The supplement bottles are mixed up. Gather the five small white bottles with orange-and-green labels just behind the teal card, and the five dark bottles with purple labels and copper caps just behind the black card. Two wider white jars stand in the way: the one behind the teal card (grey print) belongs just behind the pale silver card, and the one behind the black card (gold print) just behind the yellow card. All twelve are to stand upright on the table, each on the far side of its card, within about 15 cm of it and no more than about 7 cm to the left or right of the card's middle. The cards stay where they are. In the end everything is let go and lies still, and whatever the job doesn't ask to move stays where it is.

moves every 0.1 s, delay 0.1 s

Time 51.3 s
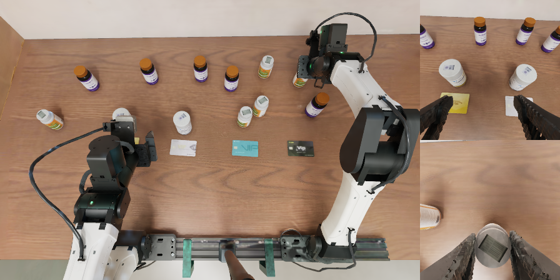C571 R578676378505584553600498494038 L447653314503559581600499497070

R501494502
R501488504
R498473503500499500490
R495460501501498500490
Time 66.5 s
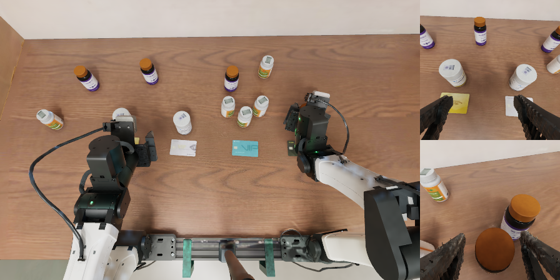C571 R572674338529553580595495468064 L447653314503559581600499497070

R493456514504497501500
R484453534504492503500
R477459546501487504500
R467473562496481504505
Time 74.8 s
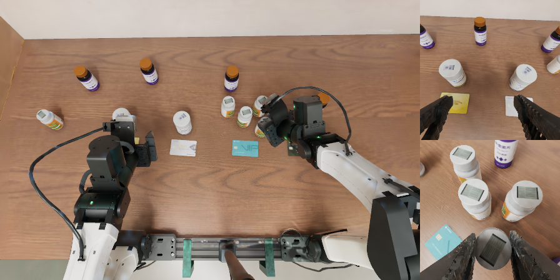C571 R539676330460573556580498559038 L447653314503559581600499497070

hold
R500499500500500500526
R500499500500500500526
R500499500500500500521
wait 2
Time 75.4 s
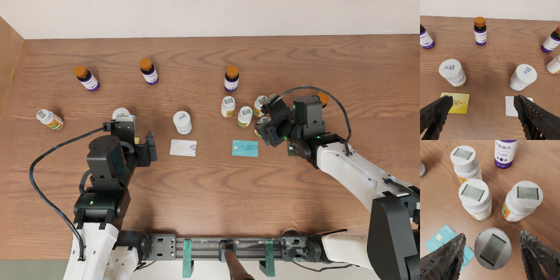C571 R539676330460573556580498559063 L447653314503559581600499497070

hold
R500492502
R499485504
R493470517501503501500
R486453534505505501500
R478450555506509501505
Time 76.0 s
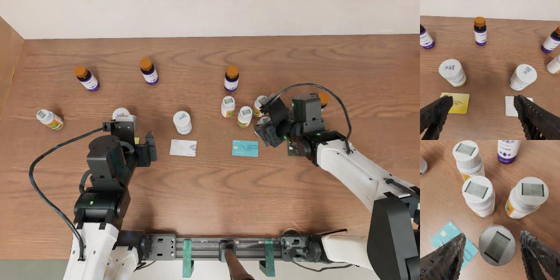C571 R537672332460574554580500560063 L447653314503559581600499497070

R475459566504514500505
R473478572500518499505
R474488573500520499500
R480493566501519499500
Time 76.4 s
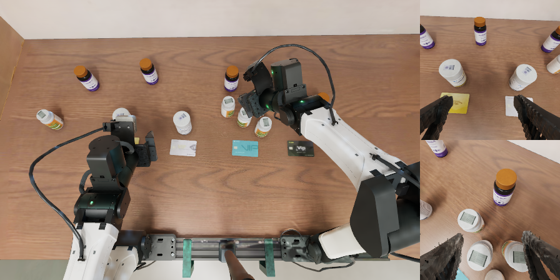C571 R523662353464573558585500553070 L447653314503559581600499497070

R486496557501518499500
R494495543501515499500
R498494533502512499500
R502495520501509499500
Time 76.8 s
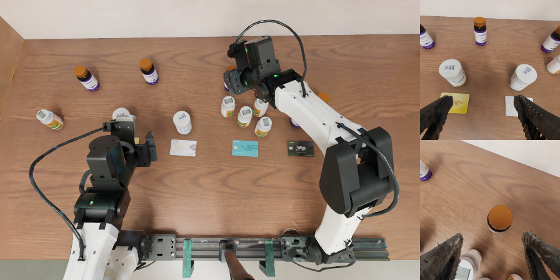C571 R517662366471573562590499543070 L447653314503559581600499497070

R504496513501507499500
R504497509501506499500
R504497508501505499500
R504498508501504499500
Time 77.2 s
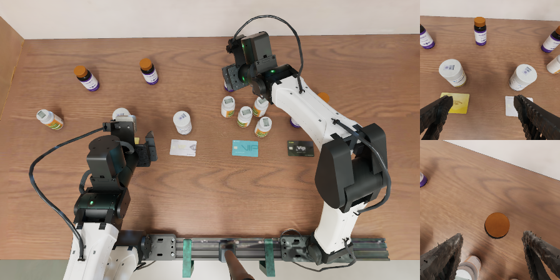C571 R517661368473573562591499541070 L447653314503559581600499497070

R504498507501504499500
R504499506501503500500
R503499504
R502499502
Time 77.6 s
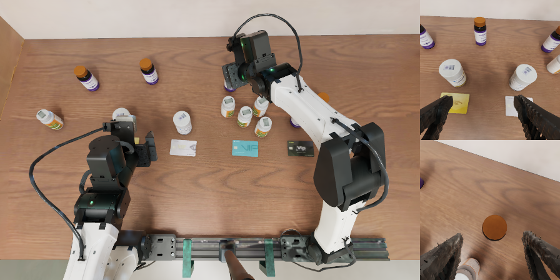C571 R517661369475573563592499538070 L447653314503559581600499497070

R502499502
R501499501
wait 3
R499504504
R498510507
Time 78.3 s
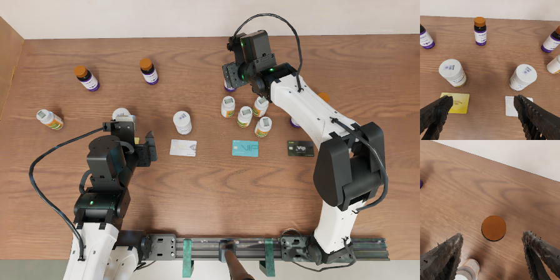C571 R517661370475573564593499538070 L447653314503559581600499497070

R496522511
R495531514
R496529512
R497522508
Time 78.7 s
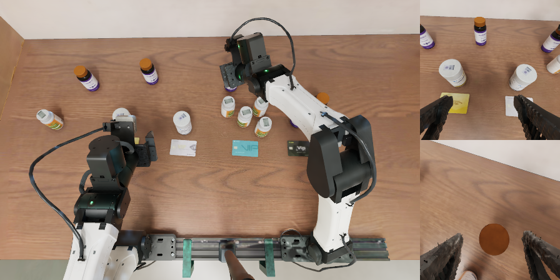C571 R515670374475573564593499538070 L447653314503559581600499497070

R498508505
R498499503
R499497502
hold
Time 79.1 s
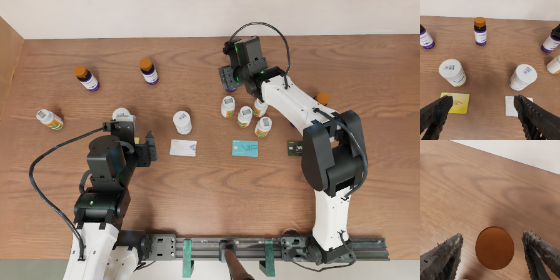C571 R515672375475573564593499538070 L446653314503559581600499497070

hold
hold
R499499500501500500460
R499500500500500500460
R500501499500500499460
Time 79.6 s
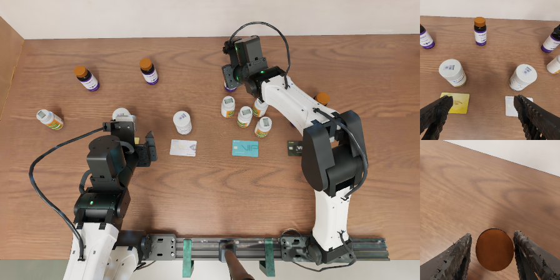C571 R515672376475572564593499538039 L446653314503559581600499497070

R501501499500500499462
R501501499500500499462
R501501499499500499462
R500495501
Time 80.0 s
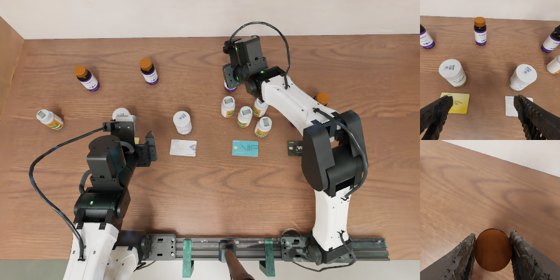C571 R515672376475572564593499538039 L446653314503559581600499497070

R499489504
R501473503
R504459501
R513443493503499501490
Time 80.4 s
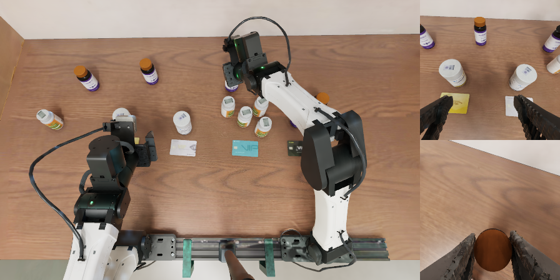C571 R515669375477576560593498538039 L446653314503559581600499497070

R522428487506499502490
R537416478508498503490
R547411471510497503490
R554429458507495503490
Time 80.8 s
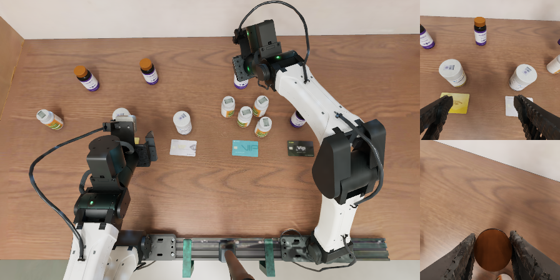C571 R527651370479575563594498535039 L446653314503559581600499497070

R556452452504494502490
R556474448501492501490
R555484447501491501490
R554488446502490501490
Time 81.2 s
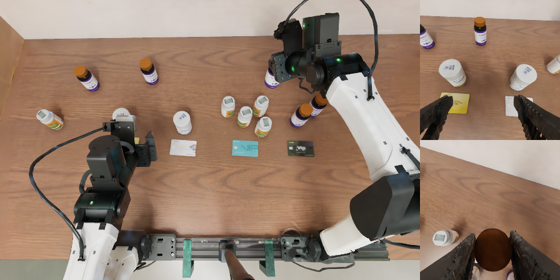C571 R550641357479575563594498534039 L446653314503559581600499497070

R553489446503490502490
R549489448504489502490
R545491451504488502490
R534495457504488502490
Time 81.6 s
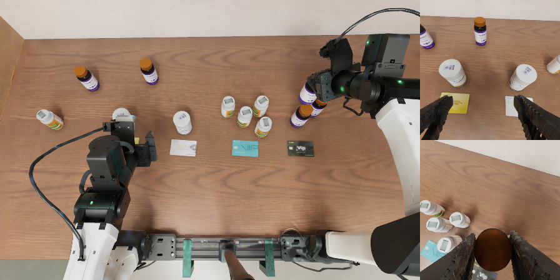C571 R574640342478575562594499535039 L446653314503559581600499497070

R525498462505488501490
R514510468505488501490
R509519472505489501490
R501534480505490502490
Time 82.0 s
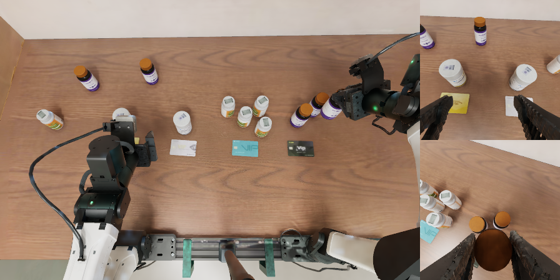C571 R586645332475575561592499538039 L446653314503559581600499497070

R497544486505492502490
R491548489504493502490
R490549491502494503490
R490541493501495503490
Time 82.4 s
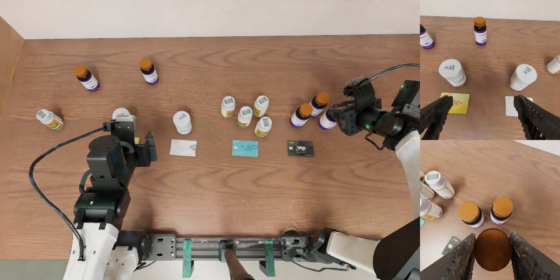C571 R587660331474573564591496542039 L446653314503559581600499497070

R490537492499496504490
R491526495500497504490
R492519498500497504490
R492511498500497504490
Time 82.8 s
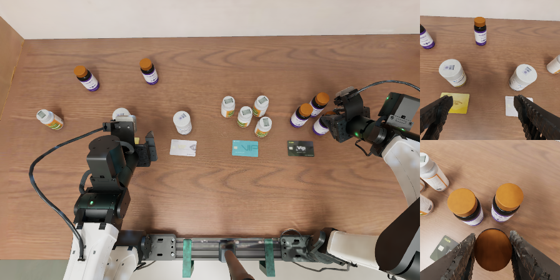C571 R587670331474573563591496542039 L446653314503559581600499497070

R491507496500497504490
R491504495500497504490
R491503495501497504490
R491503495500497504490
R491503495500497504490
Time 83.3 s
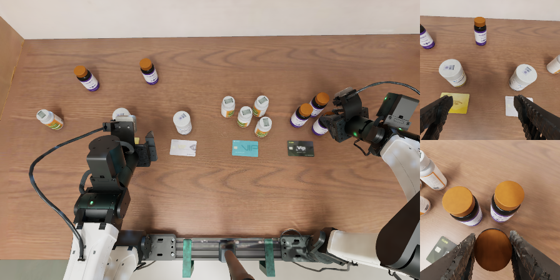C571 R587671331473573563590497543039 L446653314503559581600499497070

R492502496500497503490
R494502497500498502490
R497501498
hold
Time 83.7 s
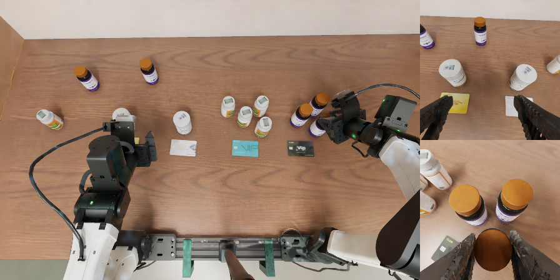C571 R585672330470572562590500544039 L446653314503559581600499497070

hold
hold
hold
R500499500500500500526
R500499500500500500526
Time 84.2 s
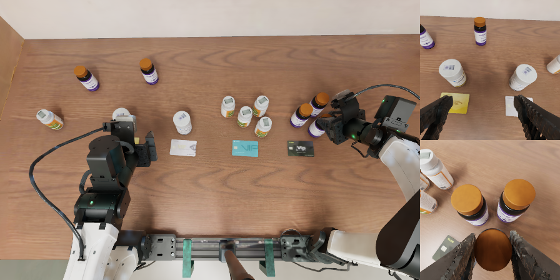C571 R585672330469572562589500545042 L446653314503559581600499497070

R500499500500500500522
hold
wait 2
R502492499501501499500 L494500502499497500500
R503484497501503499500 L487500504499495500500
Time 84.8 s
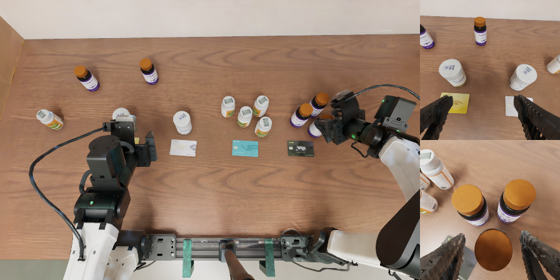C571 R585672330469572561589500545064 L446653314502559581600499497070

R508471491503511500500 L471499510498490500500
R514459486505518499500 L458497515497487500500
R521461477506528500500 L444493521497483500500
R525471470505535502500 L436491525497482500500
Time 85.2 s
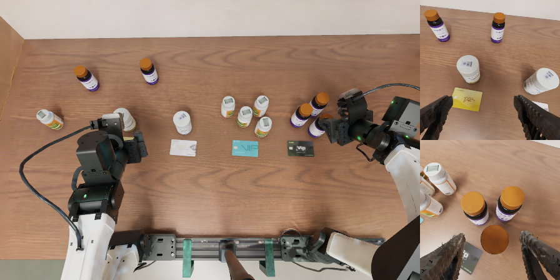C571 R586660325477568569594497535064 L432655316489564576599499515070

R529482466504540503500 L431490528498482500500
R532486466504542503500 L429490529498483500500
R533491466504543502506 L429493528498484500500
R534493466505543501505 L428495528498485500500
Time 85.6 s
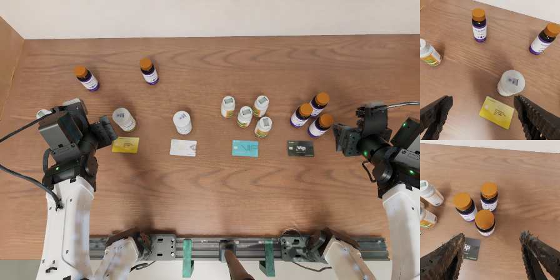C571 R592654315502564577600497500067 L407655323472568568592499538070

R532497470504539501500 L428499528498485499500
R529498473504535500500 L427502528499486499500
R524500480503528500500 L430507526499487500500
R519500485502522500500 L433511524499487500500
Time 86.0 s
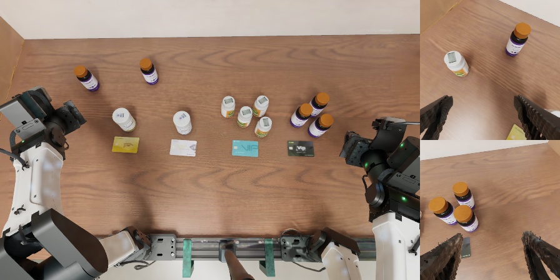C571 R599653307526560575595498469069 L383657331463571559584499554070

R514500491501515500500 L445515520499489500500
R510501494501510499500 L454517516500491500500
R506501496501507499500 L469515510500493500500
R505501497501505499500 L480513507501495500500
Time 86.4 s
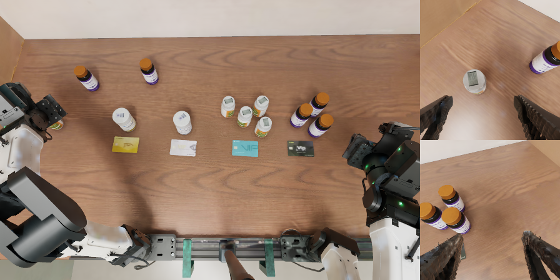C571 R601654305533560573592498460069 L368664335459573554580499561070

R504499499501504499500 L488506505501497501500
R504499499501504499500 L492501503
R503499499501503499500 L493499502
R503499499 L493499502
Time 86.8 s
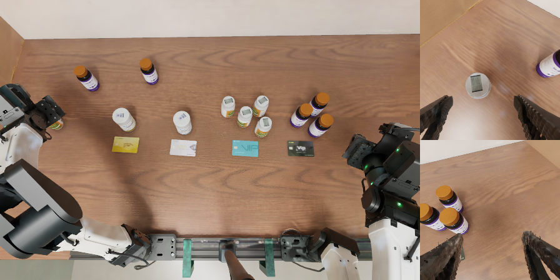C571 R602653305535559573591498458069 L367666336459573554579499561070

L493499502
L493499502
L494499502
L496499501
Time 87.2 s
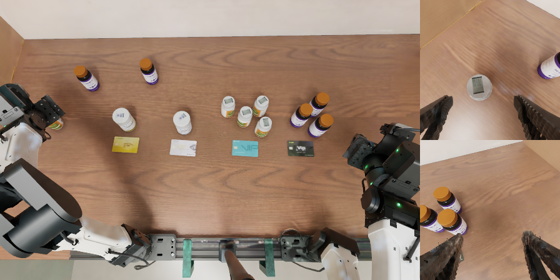C571 R602653304536559572590498457069 L365666336457573554578500562070

L498499501
hold
hold
hold
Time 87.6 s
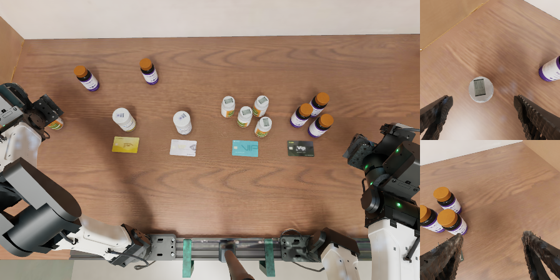C571 R602653304536559572590498457069 L365665336457572554578500563070

hold
L497505502
L494511504
L491522507
L489529509
L492527508
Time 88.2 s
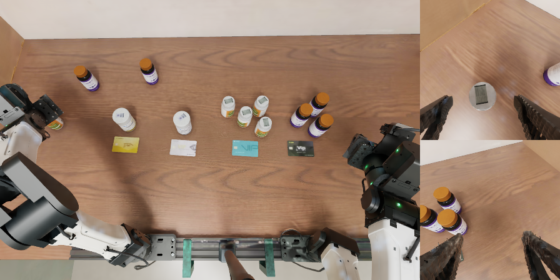C571 R602653304536559572590498457069 L361671339456572554577500564070

L495520506
L498508504
L500501503
L501499502
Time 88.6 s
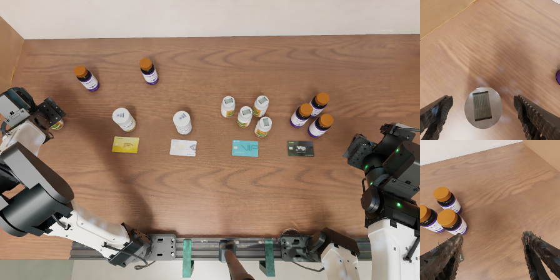C571 R602653304536559572590498457069 L360676340456573553577500564070

hold
hold
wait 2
L501500501500501500460
L501500501500500500460
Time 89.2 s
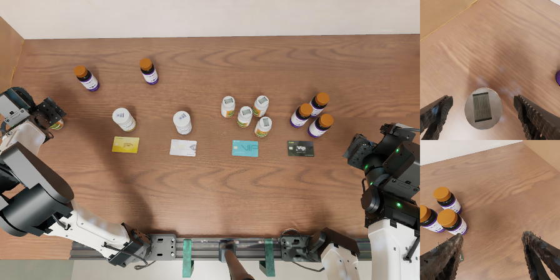C571 R602653304536559572590498457069 L360676340456572553577500564050

L500500501500500500460
L500500500500500500463
L501500500500500500463
L501500500500500500463
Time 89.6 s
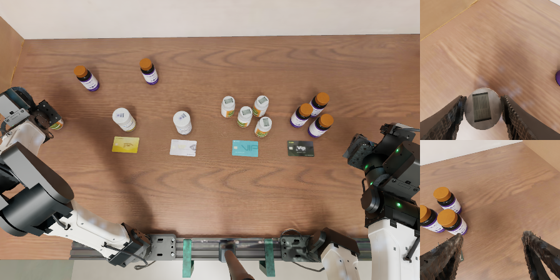C571 R602653304536559572590498457069 L360676340456572553577500564038

L499493502
L498486504
L502470503500501500490
L508458501
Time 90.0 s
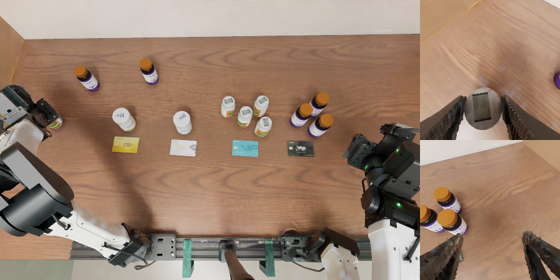C571 R602653304536559572590498457069 L359674341457573552577500564038

L525444499501505501490
L537426499504508503490
L556420501507513504490
L569426500507516504490
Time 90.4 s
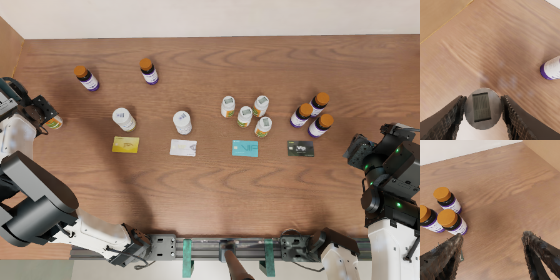C571 R602653304536559572590498457069 L368660339461576552580500560038

L581446496505519502490
L589469489502520500490
L592490486499522499490
L592499485498522499490
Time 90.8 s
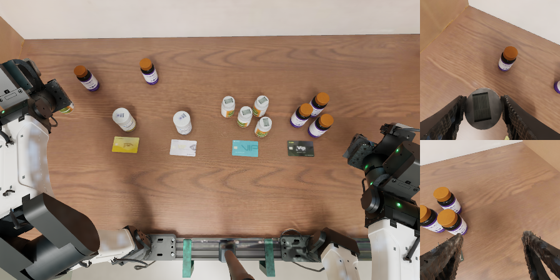C571 R602653304536559572590498457069 L394644340471571564591500542038

L591502484498523499490
L591503483499523499490
L589503482499524499490
L588504482499524499490
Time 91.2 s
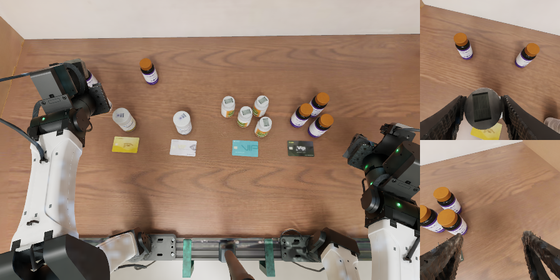C571 R602653304536559572590498457069 L424643340488571569599500517038

L587505481498524499490
L587506480498524499490
L585506480498523500490
L583506479498522500490
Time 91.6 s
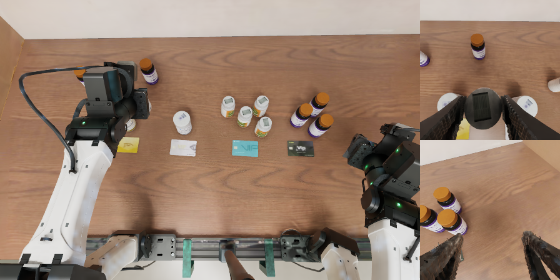C571 R602653304536559572590498457069 L455643338509571570599500487038

L580508479498521500490
L578512481498520500490
L576521485498519500490
L575526487499518500490
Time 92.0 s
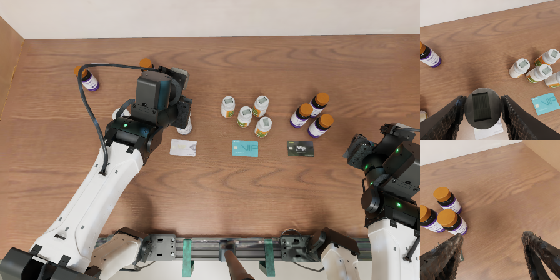C571 R602653304536559572590498457069 L484646334528572564592500460038

L567536488499516500490
L561545486498514500490
L543556486497510502490
L529565483495507503490
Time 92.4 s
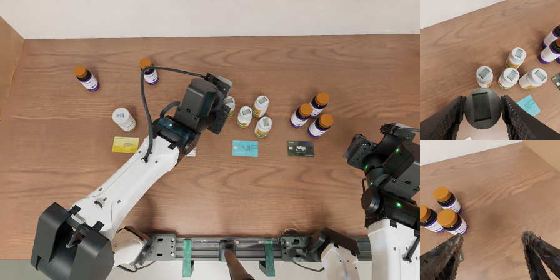C571 R602653304536559572590498457069 L508656334541569560582500443038

L512559486495503503490
L503550487495501503490
L499536491496500502490
L499527493497500502490
